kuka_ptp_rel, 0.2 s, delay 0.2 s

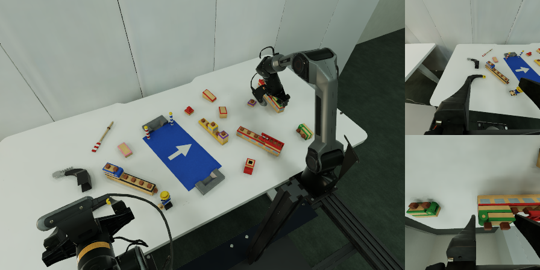R joints -9 121 -77 -39 54 -67, 373 -483 63, -6 -49 -87, 99 -13 0, 80. L joints 0 0 -28 6 63 -3, 112 329 288, 86 9 -51, 8 -100 -4, 100. Camera -179 207 804, 55 -30 -78, -48 -88 0

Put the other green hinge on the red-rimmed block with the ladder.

R: PTP_REL {A1 1.18, A2 -4.15, A3 3.40, A4 0.56, A5 1.12, A6 0.43}
R: GRIP(89.8)
